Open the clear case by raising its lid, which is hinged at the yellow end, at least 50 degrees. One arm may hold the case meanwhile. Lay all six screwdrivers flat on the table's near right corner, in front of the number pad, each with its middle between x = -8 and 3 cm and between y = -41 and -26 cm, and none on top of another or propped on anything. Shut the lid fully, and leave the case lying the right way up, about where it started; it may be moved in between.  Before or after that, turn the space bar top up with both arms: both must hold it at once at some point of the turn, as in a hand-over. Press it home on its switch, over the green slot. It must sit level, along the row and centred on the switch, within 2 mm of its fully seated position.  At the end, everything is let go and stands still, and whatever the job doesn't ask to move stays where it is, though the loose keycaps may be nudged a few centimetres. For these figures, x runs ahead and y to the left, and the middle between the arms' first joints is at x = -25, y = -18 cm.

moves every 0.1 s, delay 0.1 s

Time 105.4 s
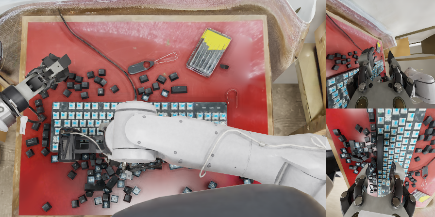C577 R467734284468595506503494600062e561678265 L445707324566525571545411490035e385661211

R527487506489520479520e483446536
R530487511490519477508
R534487517492519475500
R533487515492520475500e469433517
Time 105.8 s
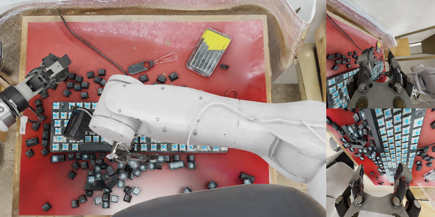C577 R479729284499600492532508594087e554660275 L445707324566525571545411490035e385661211

R533487515493520476500
R533487518494520476500
R535488519496522477500e458454489
R538488524500524477500e455461482
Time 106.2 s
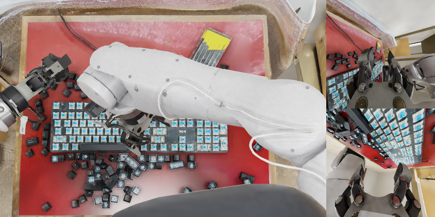C577 R492725286525592471561508579087e542638278 L445707324566525571545411490035e385661211

R539488530508526480500
R541488534515528481500e501481500
R536490533519525488500
R531493528522522492500
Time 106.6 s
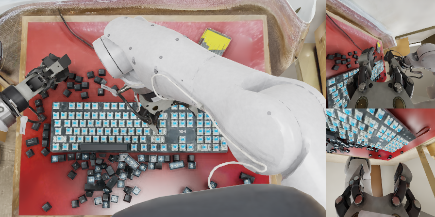C577 R505721297536588470585482549087e535627275 L445707324566525571545411490035e385661211

R528492526524520494500
R526493526525519496500
R525493525525518497500
R525493524525518497500
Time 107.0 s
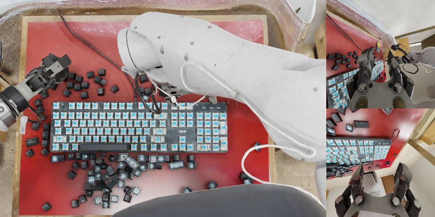C577 R517719310537593496593463506087e544614277 L445707324566525571545411490035e385661211

R524494524525518496500e480465482
R530492531529520493500e471469479
R532492535533521492500e477479483
R533493536534522493500e480489487
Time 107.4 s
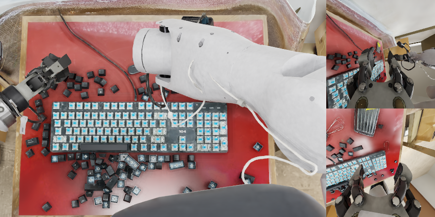C577 R524718318541590516589465473087e541607274 L445707324566525571545411490035e385661211

R528503535536519494500e478503491
R523511535536516493500
R508527527530505494500
R492539519522494495500e490550509
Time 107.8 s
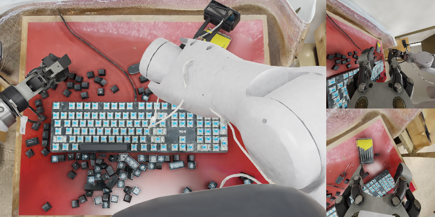C577 R531722333550573547580482442087e534612272 L445707324566525571545411490035e385661211

R481544512515490497500e502555513
R480548507511490499500
R483538504507491499500
R488528500505493498500e506536504
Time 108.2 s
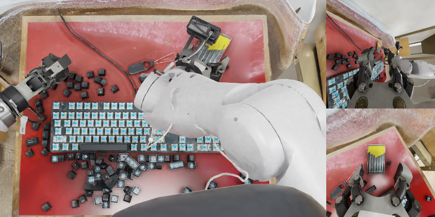C577 R524736337545561565586489450087e532628274 L445707324566525571545411490035e385661211

R493512502503496499500e510521505
R501509497
hold
hold
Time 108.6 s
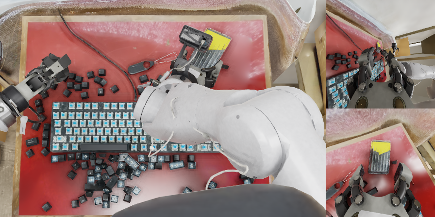C577 R522740338542559569588490455087e533635275 L445707324566525571545411490035e385661211

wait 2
R500503501500501500500
R501506502
R502507503500502500500e512514504
R503507503e515515506
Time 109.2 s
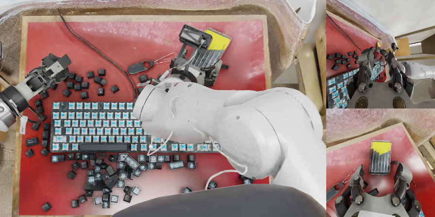C577 R521741339543558569588489454087e534638275 L445707324566525571545411490035e385661211

R504509502
R503507501
R501506501
R501506501e509510502
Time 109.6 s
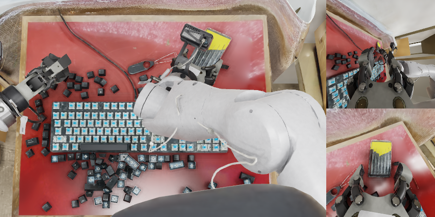C577 R522744340544559568587490453087e537642276 L445707324566525571545411490035e385661211

R501507500e510512502
R502509498
R501507498
R500506499
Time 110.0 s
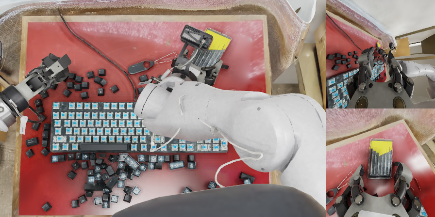C577 R523746340544558568587490453087e539645276 L445707324566525571545411490035e385661211

R500505499
R500504499e505507501
R499503499e506507501
R501505499
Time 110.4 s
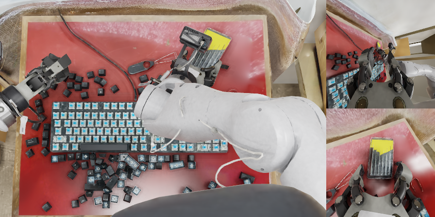C577 R522748340544558568588490453087e540648276 L445707324566525571545411490035e385661211

R501504499
R501503499
R500503500
R500503500
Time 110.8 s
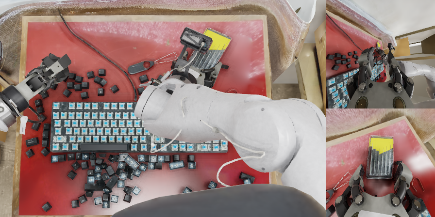C577 R522749340544558568587490453087e541649276 L445707324566525571545411490035e385661211

R500504499
R500500500
R500500500
hold
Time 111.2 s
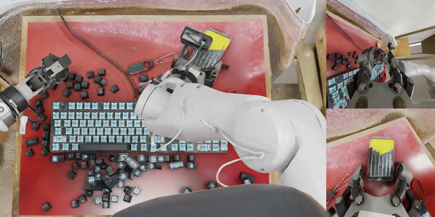C577 R523749341544558568587490452088e541649276 L445707324566525571545411490035e385661211

hold
hold
R500498499500500500495
R500496500500499500495
R500497500501499500495
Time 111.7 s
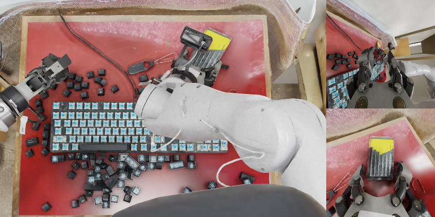C577 R523748340544558568587490453085e541649276 L445707324566525571545411490035e385661211

R500498500501500500495
R500500500500500500495
R500501500500500500495
R500500500500500500495
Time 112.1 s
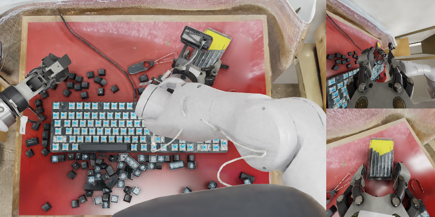C577 R523748340543558569588490453078e541648276 L445707324566525571545411490035e385661211

R500500500500500500495
R500500500500500500495
R500500500500500500495
R500500500500500500495
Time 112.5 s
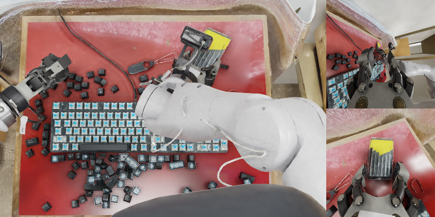C577 R523748340543558569588490453075e541648276 L445707324566525571545411490035e385661211

R500499500498500501495
R500498500496500501508
R500494500492500503500
R500492501489500506500
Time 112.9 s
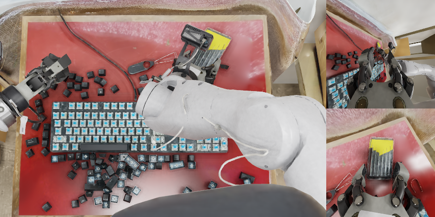C577 R523747340543562566588489453075e542646277 L445707324566525571545411490035e385661211

R501487504486501507500
R503486504484501508500
R503484506483500509500
R504484507482500509500
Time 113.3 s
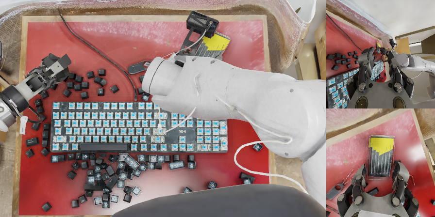C577 R522744340535579550589488456075e547637280 L445707324566525571545411490035e385661211

R504484509482501509500
R504484510483502509500e499487500
R505486510486501507500e494493499
R504487511490500505500
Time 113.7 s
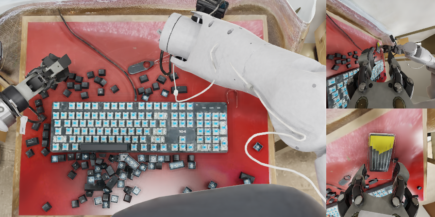C577 R524738342523594523591488459075e550631281 L445707324566525571545411490035e385661211

R502492507493500503500
R502496505495500502500
hold
hold
